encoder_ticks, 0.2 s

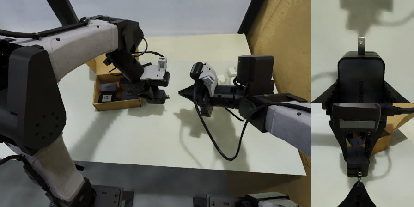R joints 9 80 38 -2 -55 -37, 298 -43 149, 29 87 -40, 95 -32 -1, 0. L joints -16 112 86 -66 33 83, 320 47 100, -18 -51 -84, -98 18 10, 40. Camera 38 -1 567, 47 8 -88, 7 -100 -5
2151,2957,2486,2026,1426,1626,0,1871,3324,3029,1297,2418,2997,40

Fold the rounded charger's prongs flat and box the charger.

2174,2978,2463,2132,1424,1678,0,1885,3287,3012,1271,2487,3111,27
